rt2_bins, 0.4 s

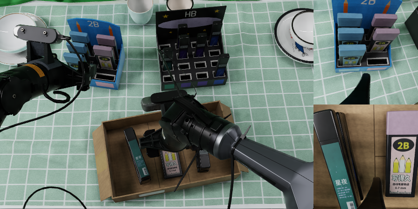R 229 -22 92, 6 7 -100, 19 -98 -5, 66. L 355 183 225, 61 -28 -74, -24 -96 16, 80. Camera 4 -2 851, 39 2 -92, 1 -100 -1

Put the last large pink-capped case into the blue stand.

0 122 125 96 119 136 129 88 128 128 128 128 128 128 46
